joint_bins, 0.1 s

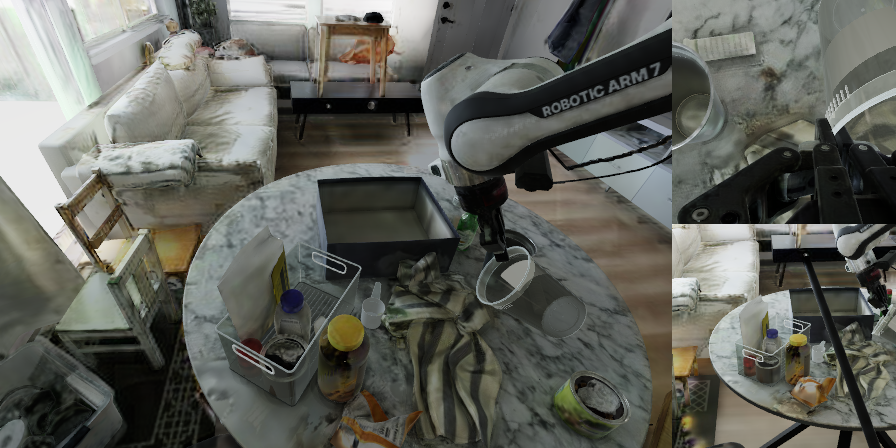R joints -9 18 7 -108 -18 99 -22, 489 -95 186, -47 -25 -85, -45 89 -1, 5. Camera 370 431 585, 58 -53 -62, -65 -76 5

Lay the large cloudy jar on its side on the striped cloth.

130 136 127 123 117 131 128 1
